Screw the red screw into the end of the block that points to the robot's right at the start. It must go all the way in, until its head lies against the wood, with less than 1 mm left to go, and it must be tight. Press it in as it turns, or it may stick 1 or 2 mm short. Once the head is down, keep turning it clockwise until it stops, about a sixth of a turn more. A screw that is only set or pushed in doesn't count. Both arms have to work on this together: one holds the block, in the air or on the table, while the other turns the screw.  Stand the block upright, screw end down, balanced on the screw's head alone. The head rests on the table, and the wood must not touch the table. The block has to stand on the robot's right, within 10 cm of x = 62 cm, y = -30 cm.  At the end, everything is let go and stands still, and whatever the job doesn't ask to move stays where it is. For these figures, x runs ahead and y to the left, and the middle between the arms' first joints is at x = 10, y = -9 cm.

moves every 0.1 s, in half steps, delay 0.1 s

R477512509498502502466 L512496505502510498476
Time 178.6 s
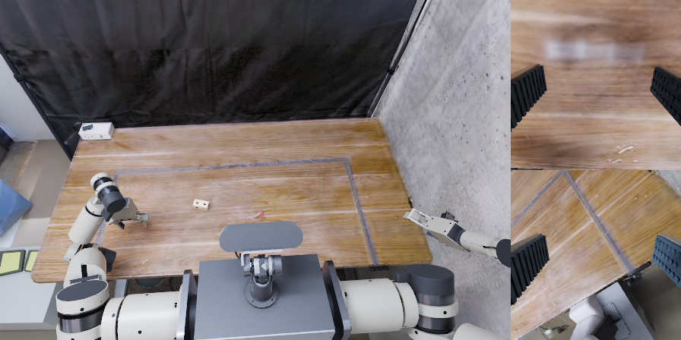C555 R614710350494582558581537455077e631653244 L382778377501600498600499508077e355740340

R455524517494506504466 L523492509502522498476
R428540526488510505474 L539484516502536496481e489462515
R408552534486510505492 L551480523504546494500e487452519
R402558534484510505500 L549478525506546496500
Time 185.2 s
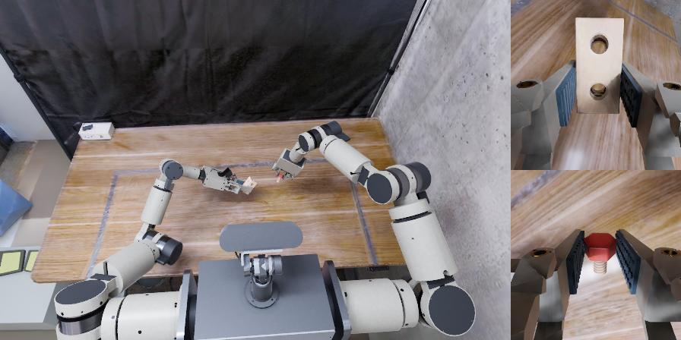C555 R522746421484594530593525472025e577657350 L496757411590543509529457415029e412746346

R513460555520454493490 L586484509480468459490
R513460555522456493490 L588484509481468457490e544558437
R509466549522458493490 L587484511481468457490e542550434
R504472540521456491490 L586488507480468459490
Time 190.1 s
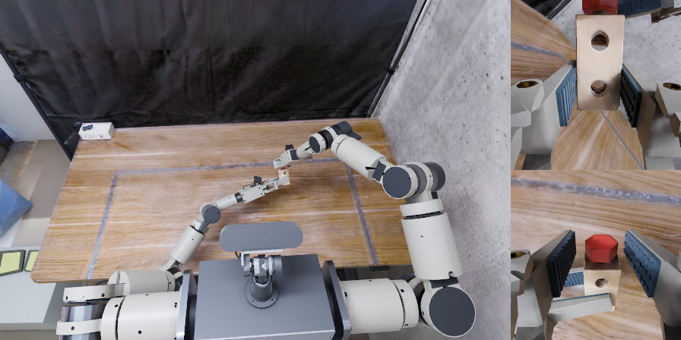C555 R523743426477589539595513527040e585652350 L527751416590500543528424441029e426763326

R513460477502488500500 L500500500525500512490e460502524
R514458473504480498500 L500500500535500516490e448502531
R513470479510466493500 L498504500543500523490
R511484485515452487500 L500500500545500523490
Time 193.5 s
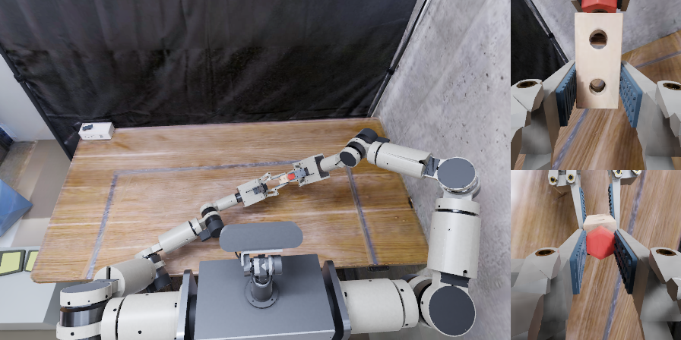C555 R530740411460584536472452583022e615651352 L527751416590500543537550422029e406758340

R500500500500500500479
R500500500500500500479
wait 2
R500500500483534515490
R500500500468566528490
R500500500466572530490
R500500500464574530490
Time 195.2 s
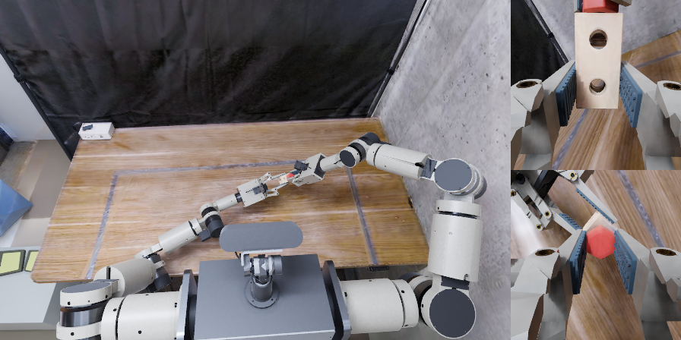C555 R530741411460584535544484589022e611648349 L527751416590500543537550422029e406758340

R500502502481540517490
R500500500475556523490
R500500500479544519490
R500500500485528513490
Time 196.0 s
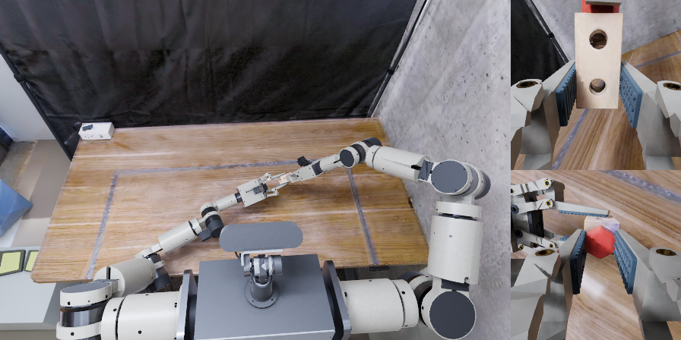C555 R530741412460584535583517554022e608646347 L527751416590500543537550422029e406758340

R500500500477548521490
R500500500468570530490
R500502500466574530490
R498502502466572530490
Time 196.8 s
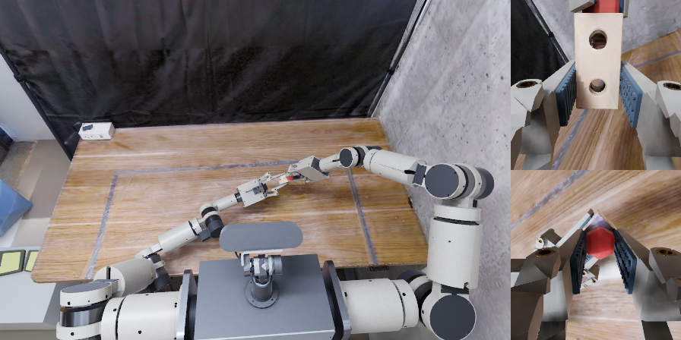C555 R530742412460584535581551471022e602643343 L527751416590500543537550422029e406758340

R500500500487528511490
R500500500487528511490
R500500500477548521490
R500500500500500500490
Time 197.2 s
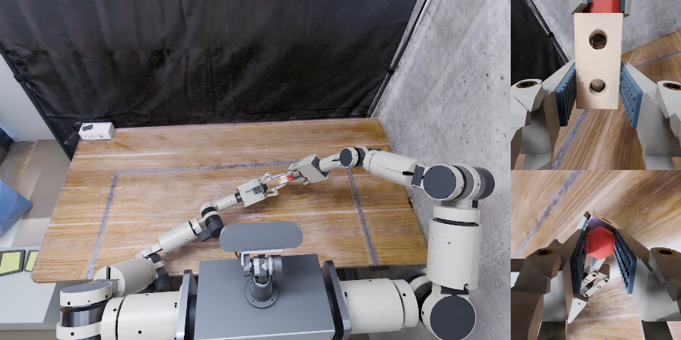C555 R530742412459584535563554444023e601643343 L527751416590500543537550422029e406758340

R500500500500500500478
R500500500489520509478
R502500498496508504478
R500498500
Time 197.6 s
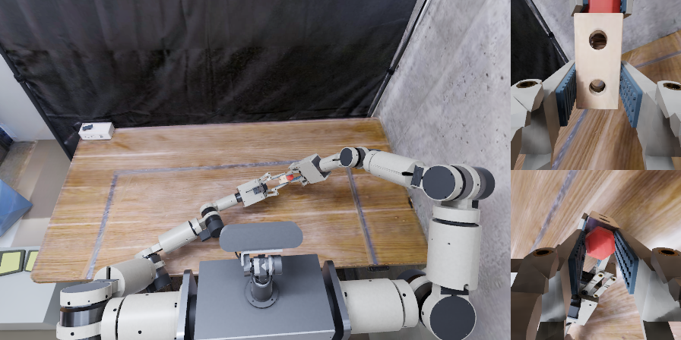C555 R530742412459584535563554445023e601642342 L527751416590500543537550422029e406758340

R500500500
hold
hold
R500500500500500500533
R500500500500500500533
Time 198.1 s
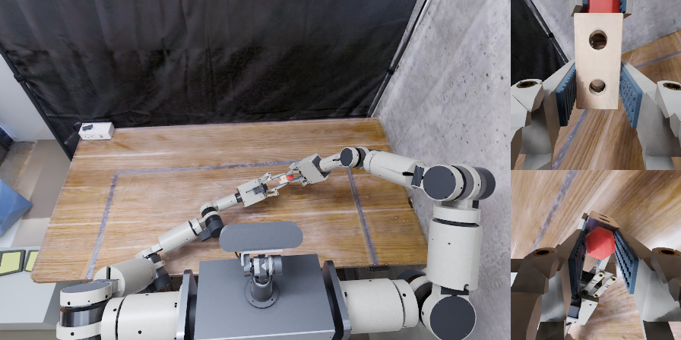C555 R530742412459584535563554444025e601642342 L527751416590500543537550422029e406758340

R500500500500500500528
R500500500500500500510
hold
hold
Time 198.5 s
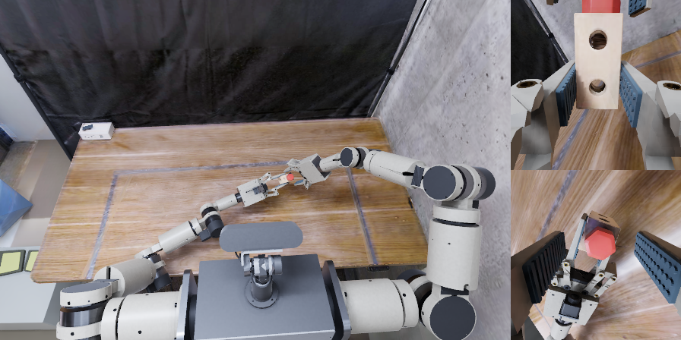C555 R530742412459584535563554444055e602642341 L527751416590500543537550422029e406758340

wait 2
R508482492
R517466485
R519464487 L504500502521500509490
R517470489 L508502502543500521490
R523470487 L512506503554500527490
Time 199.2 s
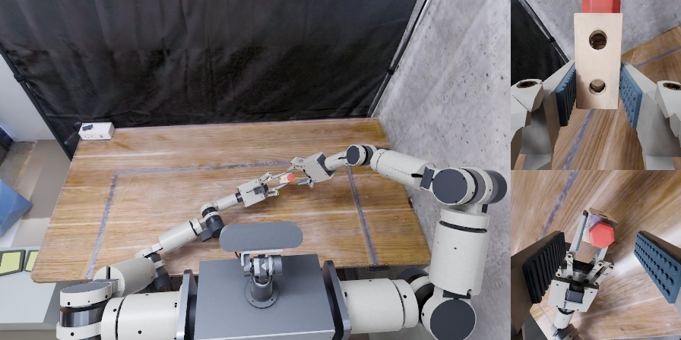C555 R533735409459584535563554444055e605639337 L528751417590500543533565431029e407757341

R529468486 L514506503560500530490
R537472484 L516510503568500532490
R543474485 L516512505572500534490
R549478485 L516516505574500537490
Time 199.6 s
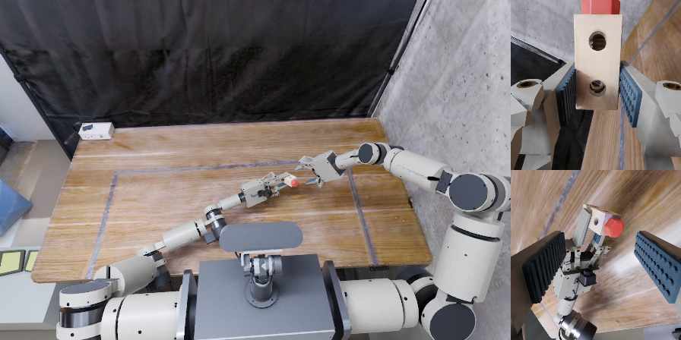C555 R541729405459584535563554444055e611636331 L531753418590500543512596474029e409755342

R555484483 L518516505578502537490
R557490485 L518520505578504539490
R559494488 L518522505578504543490
R555498487 L518524505577506545490
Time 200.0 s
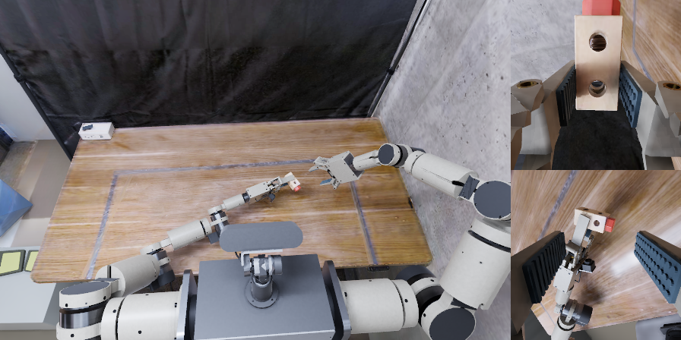C555 R553727402459584535563554444055e620634326 L535757419591502542482593533029e413753343

R551500489 L518526505575508547490
R528500496 L518526505571508546490
R506500500 L516524505569508546490
L514524505566508542490
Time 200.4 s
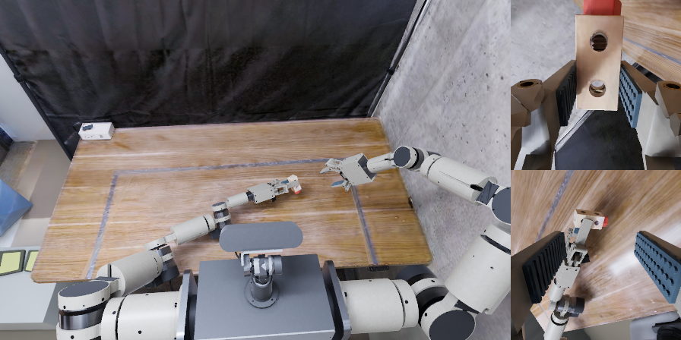C555 R560727400459584535563554444055e626635323 L538762420591511540461556573029e417749345

L514526505562508540490
L514524503552506535490
L512520503546506531490
L506510502525504516490
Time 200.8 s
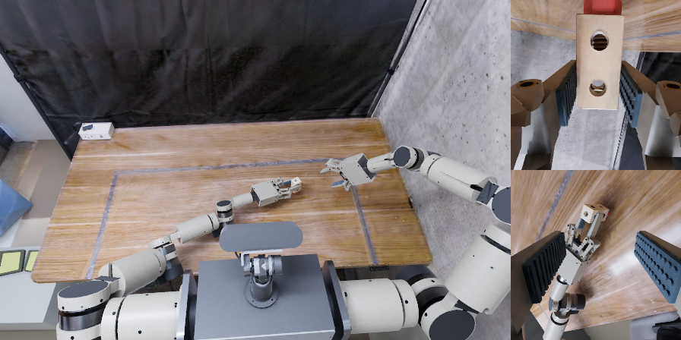C555 R560727400459584535563554444055e626635323 L541767420589519542457507590029e420746346

L502502500506500502490e506506492
hold
hold
hold
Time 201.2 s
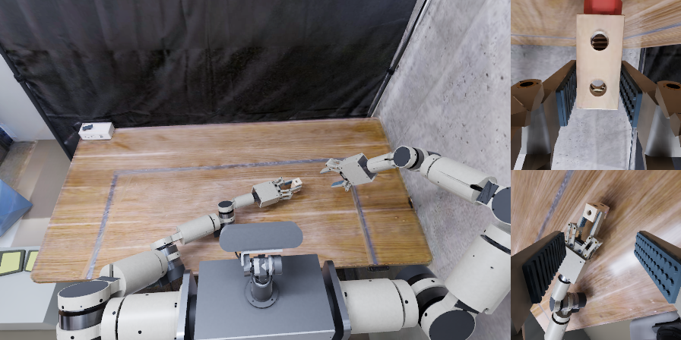C555 R560727400459584535563554444055e626635323 L541768421588520542457499590029e422747345

hold
hold
hold
L500502500
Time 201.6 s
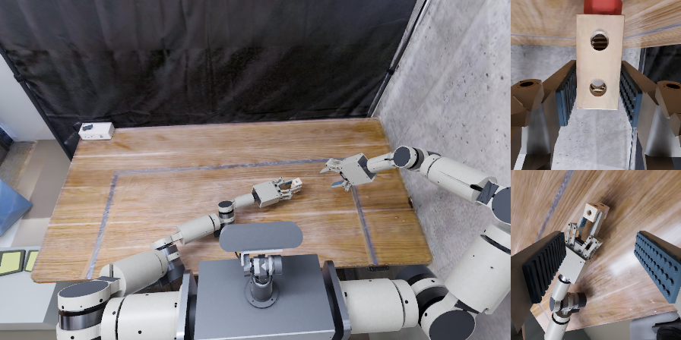C555 R560727400459584535563554444055e626635323 L542768421588520542457499590029e422747345

L498504500
L498504500498500500490
L498504500
L500504500
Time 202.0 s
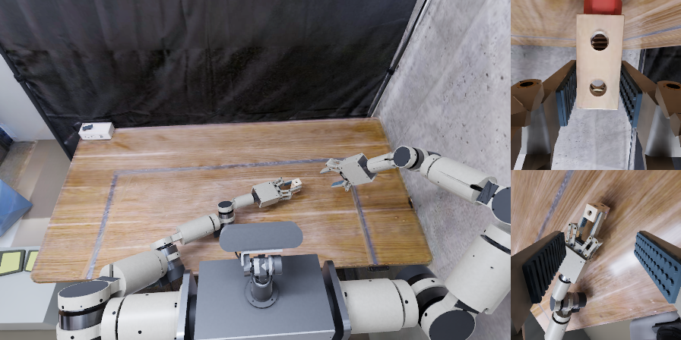C555 R560727400459584535563554444055e626635323 L541769421588520542457500590029e422747345

L500504500498500498490
L500504498
L500504498
L500504500
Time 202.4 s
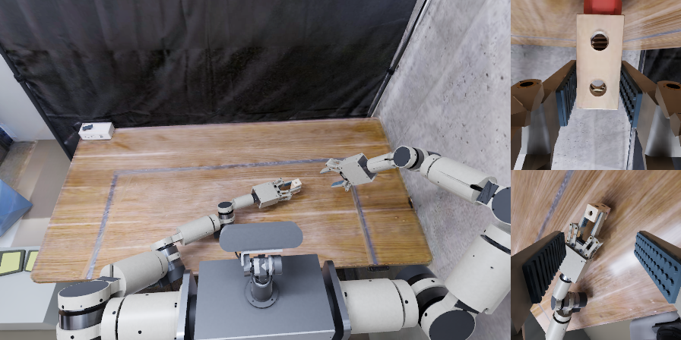C555 R560727400459584535563554444055e626635323 L541770420589520542457501590029e422747344

hold
L500504500
L500504500
L500504500
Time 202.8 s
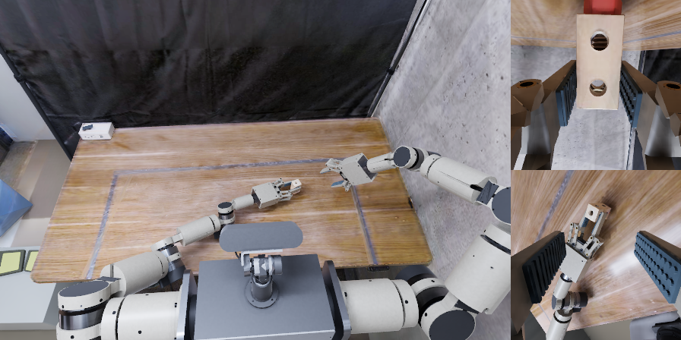C555 R560727400459584535563554444055e626635323 L541770420589520542457501590029e423748344

L500504500e507508490
L500504500e507508490
L500506500
L500506500
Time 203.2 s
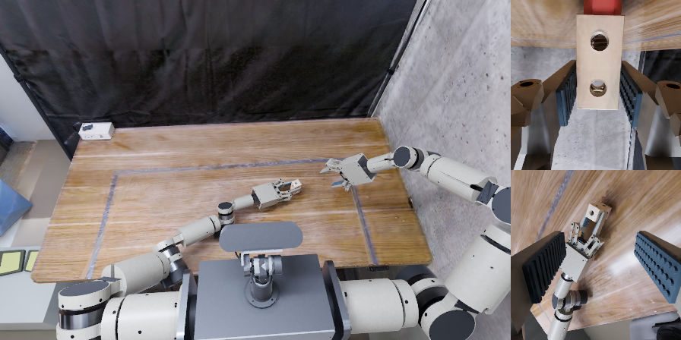C555 R560727400459584535563554444055e626635323 L541771420589519542457501590029e424748343

L500500500
L500500500
L500500500
L500498500
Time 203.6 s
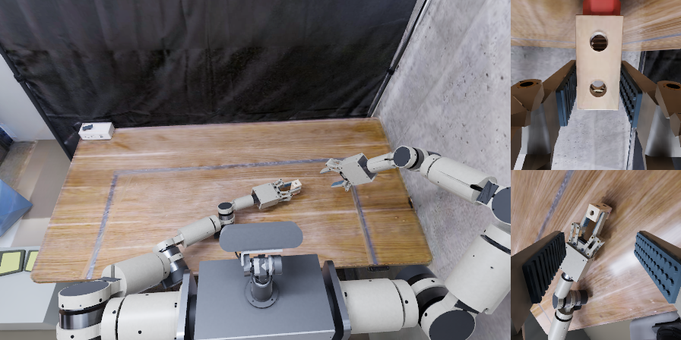C555 R560727400459584535563554444055e626635323 L541771420589519542457501590029e424748342

hold
hold
hold
L500500500500500500534
L500500500500500500534
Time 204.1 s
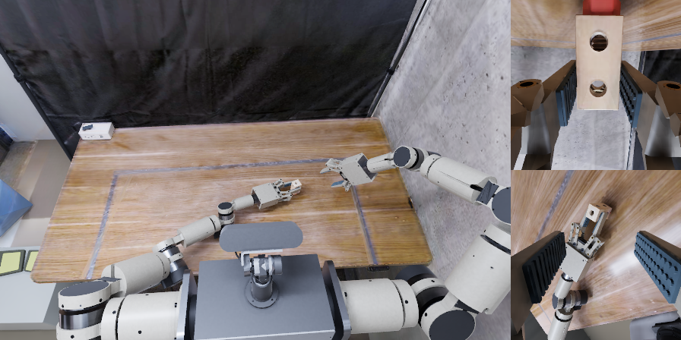C555 R560727400459584535563554444055e626635323 L541771420589520542457501590031e424748343

L500500500500500500531
L500500500500500500514
hold
hold
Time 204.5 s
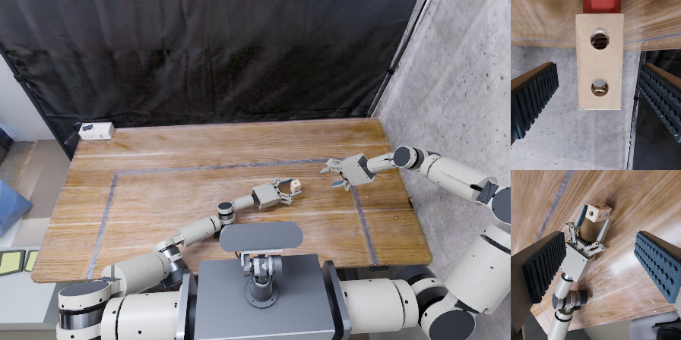C555 R560727400459584535563554444055e626635323 L541771420589520542457501590062e423748343

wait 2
L488496495
L479492491
L463488484
L449480477
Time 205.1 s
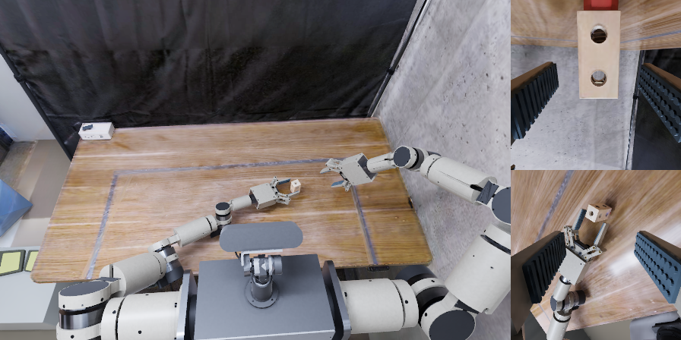C555 R560727400459584535563554444055e626635323 L538769419589519542457501590062e417750344

L447470475
L449462477
L461468484
L473474490
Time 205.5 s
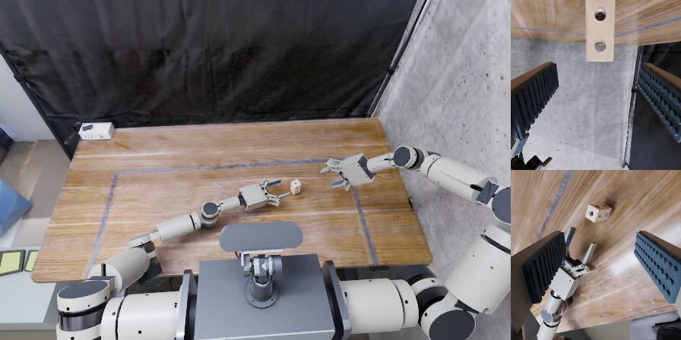C555 R560727400459584535563554444055e626635323 L527762414589519542457501590062e401748349

L486486495
L496496500
hold
hold
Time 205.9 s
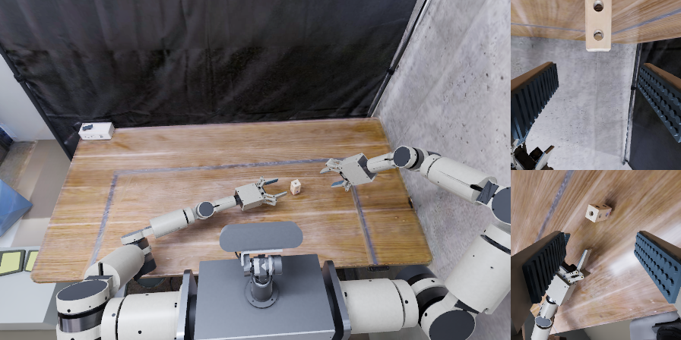C555 R560727400459584535563554444055e626635323 L525760413589519542457501590062e397746350

hold
hold
hold
hold
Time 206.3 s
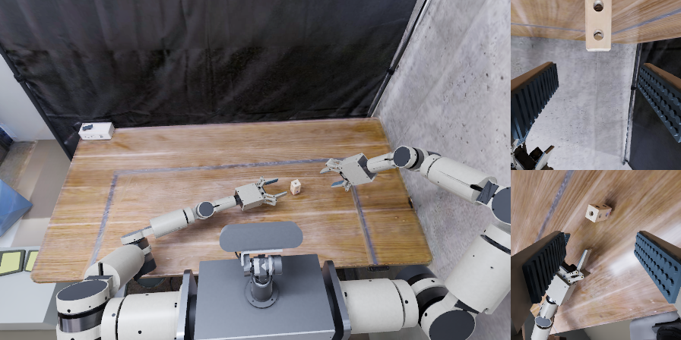C555 R560727400459584535563554444055e626635323 L525760413589520542457501590062e397746350

hold
hold
hold
hold
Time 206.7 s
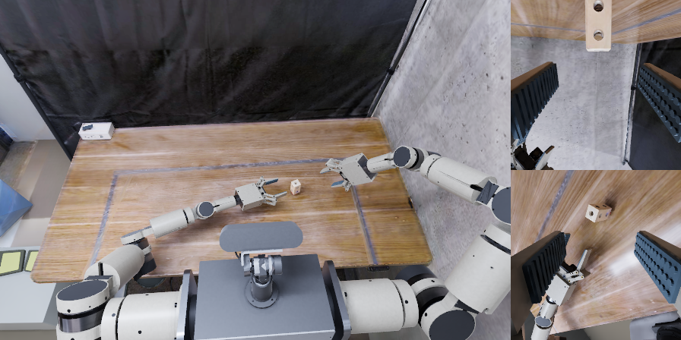C555 R560727400459584535563554444055e626635323 L525760413589520542457501590062e397746350

hold
hold
hold
hold
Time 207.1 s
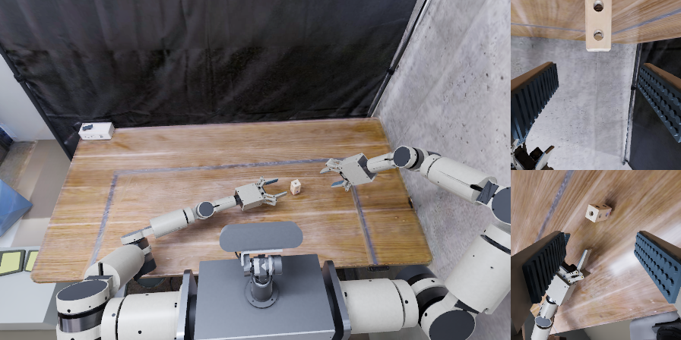C555 R560727400459584535563554444055e626635323 L525760413589520542457501590062e397746350

done
